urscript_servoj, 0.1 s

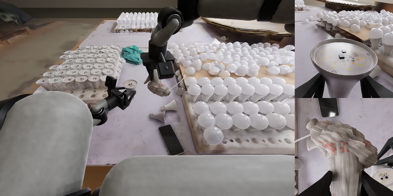R joints -91 27 -72 -88 -4 -49 -80, 433 26 311, 0 1 -100, -20 98 0, 30. L joints -14 79 -47 -125 54 -26 -5, 486 137 201, 74 -67 -8, -66 -74 10, 46. Torso joints 603. Base. Camera 63 60 584, 70 -1 -71, -1 -100 0
servoj([-1.5895, 0.4761, -1.2601, -1.5405, -0.0662, -0.8568, -1.3936]) # right
rq_move(169) # right
servoj([-0.2464, 1.3857, -0.8205, -2.1897, 0.9446, -0.4457, -0.0904]) # left
rq_move(125) # left
set_torso([0.603])
set_base([0.000, 0.000, 0.0000])

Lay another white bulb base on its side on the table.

servoj([-1.5738, 0.4015, -1.2517, -1.5059, -0.0684, -0.8305, -1.4002]) # right
rq_move(227) # right
servoj([-0.2464, 1.3039, -0.8110, -2.1706, 0.9399, -0.4064, -0.1188]) # left
rq_move(205) # left
set_base([0.000, 0.000, -0.0007])
